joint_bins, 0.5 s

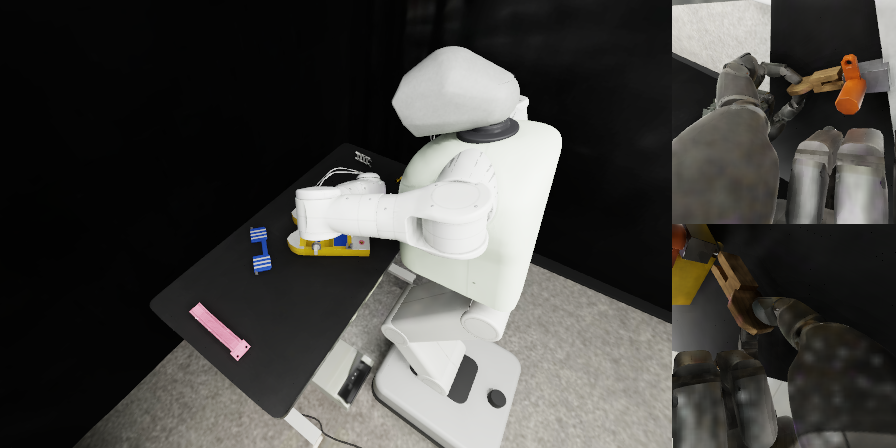R joints 78 -59 -51 101 120 -12 -36, 216 -151 24, 70 50 -51, 54 -84 -9, 3, tips -38 -90 190, -39 -101 192, -24 -79 96, -4 -83 91, 16 -88 80. L joints 89 -14 -26 97 -83 18 -18, 248 -100 98, -37 6 -93, 67 -67 -31, 92, tips -57 44 199, -59 153 198, -25 76 100, -5 79 94, 14 83 85. Camera -22 656 935, 36 -57 -74, -84 -54 0

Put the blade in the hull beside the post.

117 128 140 126 128 128 129 0 128 128 128 128 128 128 128 128 128 128 128 128 128 128 128 128 128 128 128 128 128 128 255 128 128 128 128 128 128 128 128 128 128 128 128 128 128 128
